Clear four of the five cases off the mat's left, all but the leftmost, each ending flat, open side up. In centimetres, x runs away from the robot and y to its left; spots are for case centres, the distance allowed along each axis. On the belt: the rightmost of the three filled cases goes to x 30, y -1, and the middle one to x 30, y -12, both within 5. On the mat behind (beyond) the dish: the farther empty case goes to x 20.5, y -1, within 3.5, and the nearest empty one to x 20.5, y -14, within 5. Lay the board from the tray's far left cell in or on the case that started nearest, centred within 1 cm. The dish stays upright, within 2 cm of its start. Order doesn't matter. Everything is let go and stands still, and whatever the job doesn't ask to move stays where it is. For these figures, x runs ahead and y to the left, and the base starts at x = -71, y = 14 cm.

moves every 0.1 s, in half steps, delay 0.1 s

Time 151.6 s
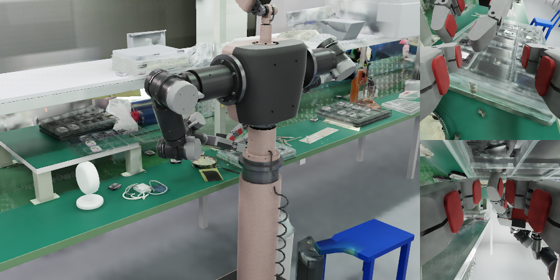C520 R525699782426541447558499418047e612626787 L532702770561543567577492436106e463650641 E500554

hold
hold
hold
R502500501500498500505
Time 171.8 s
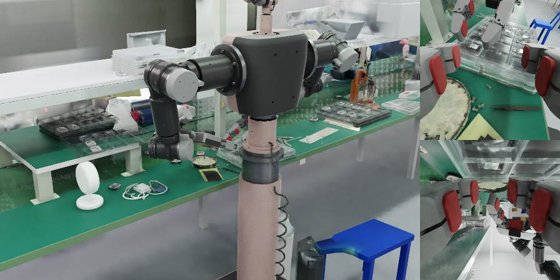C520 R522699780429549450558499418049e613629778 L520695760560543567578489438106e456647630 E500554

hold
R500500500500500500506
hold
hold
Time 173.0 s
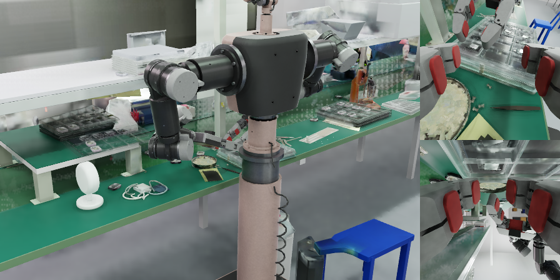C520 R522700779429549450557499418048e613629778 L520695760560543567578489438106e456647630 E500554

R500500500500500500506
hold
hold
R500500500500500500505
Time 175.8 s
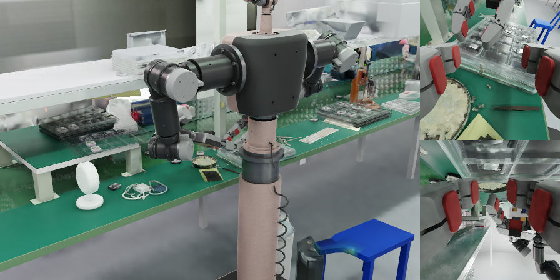C520 R522700779429549450557499418048e613629778 L520695760560543567578489438106e456647630 E500554

R500500500500500500505
hold
hold
hold
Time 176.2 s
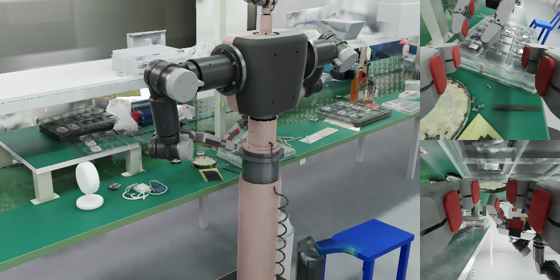C520 R522700779429549450557499418048e613629778 L520695760560543567578489438106e456647630 E500554

R500500500500500500505
hold
hold
hold
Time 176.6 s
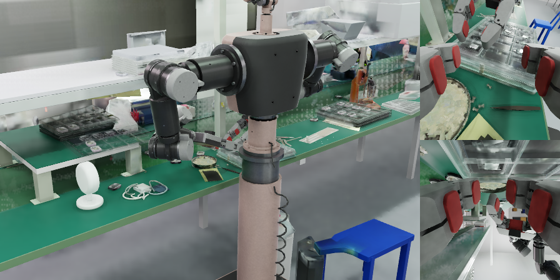C520 R522700779429549450557499418052e613629778 L520695760560543567578489438106e456647630 E500554

hold
hold
hold
R500498500500500500505
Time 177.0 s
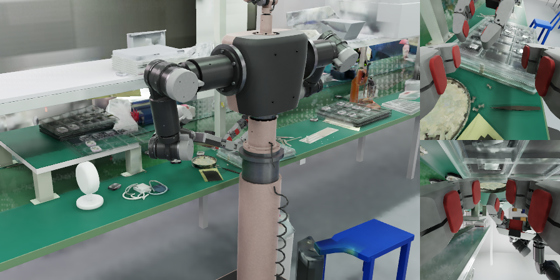C520 R522700779429549450557499418054e613629778 L520695760560543567578489438106e456647630 E500554

hold
hold
hold
hold
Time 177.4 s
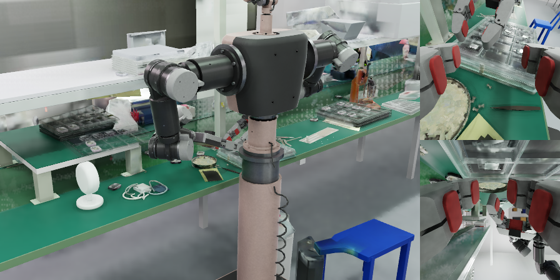C520 R522700780429549450557499418053e613629778 L520695760560543567578489438106e456647630 E500554

hold
hold
R500500500500500500506
hold
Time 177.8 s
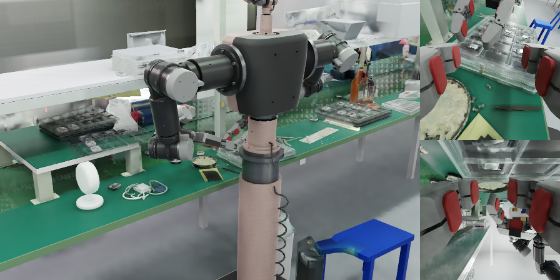C520 R522700780429549450557499418053e613629778 L520695760560543567578489438106e456647630 E500554

hold
hold
R500500500500500500505
hold
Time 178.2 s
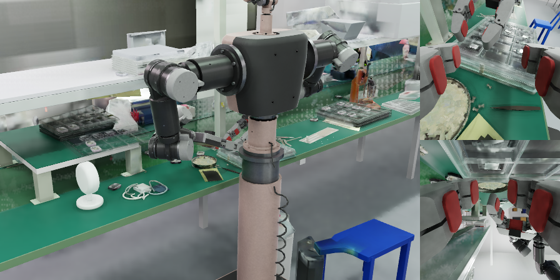C520 R522700780429549450557499418052e613629778 L520695760560543567578489438106e456647630 E500554

hold
hold
R494500501500500500475 L490498497
R487500500500502500471 L479496491
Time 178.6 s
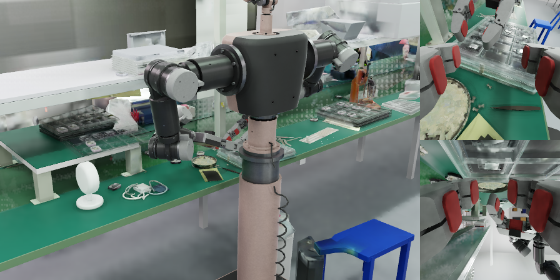C520 R522700780429549450557499418026e612629778 L519695760560543567577490438106e456647630 E500554

R484502497500502500489 L485498493
R483506496500500500495 L496498499
R485512493
R488516490
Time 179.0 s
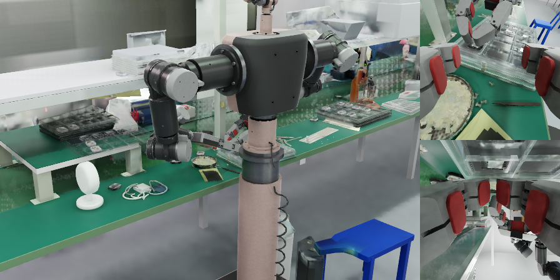C520 R518701779428549450557499418014e611630777 L518695759560543567578490438106e455647629 E500554

R485510490
R485506487
R484504485
R484500485
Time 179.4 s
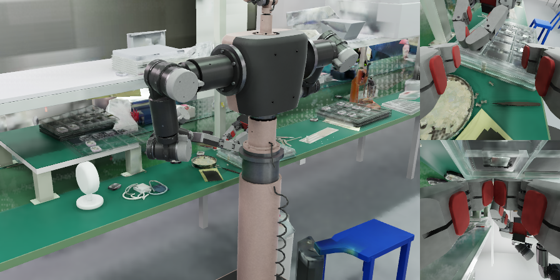C520 R514702777428549450557499418012e609630776 L518695759560543567578490438106e455647629 E500554

R487500484
R489500486
R490500490
R494500492
